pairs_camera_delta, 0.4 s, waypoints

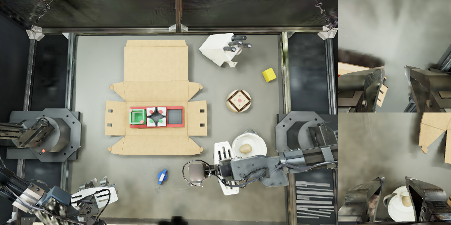R 176 181 743, 1 18 98, -15 -97 18, 37. L -227 226 727, -4 -14 99, -97 26 0, 29. Camera 860, -3 -10 -99

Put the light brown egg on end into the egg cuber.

R: position x=+18 y=-1 z=+3 rotation rx=+6.6 ry=+9.3 rz=-5.5 grip=+1 | L: position x=+0 y=+0 z=+0 grip=-1
